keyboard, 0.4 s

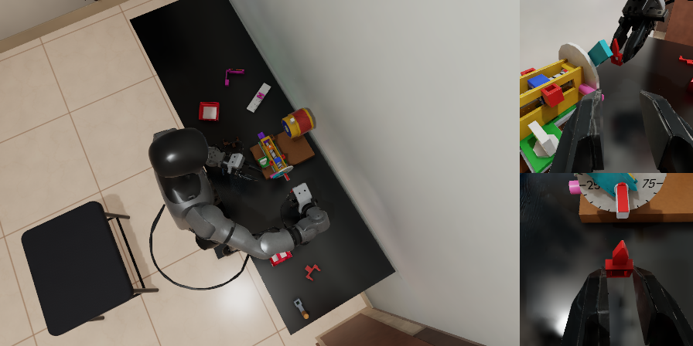R 122 1161 257, -36 67 65, 88 1 47, 19. L -8 1131 318, 93 13 -35, -35 0 -94, 29. Camera 1257, 0 96 28, 100 0 0

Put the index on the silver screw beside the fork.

R> a4 r1 w9 i2 j1 x19 L> x1
